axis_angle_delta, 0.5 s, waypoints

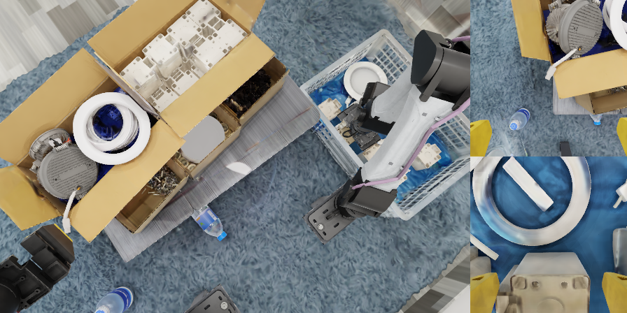R 124 -463 78, -1 -29 -96, -100 7 -1, 79. L 276 275 560, 47 1 -88, -1 -100 -2, 94. Camera 148 -3 996, 15 -11 -98, -61 -79 0

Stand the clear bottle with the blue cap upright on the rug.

right position: 0.2 -2.2 14.3; rotation: -0.80 -0.51 0.32 1.4; gripper: 8.0
left position: 0.0 0.0 0.0
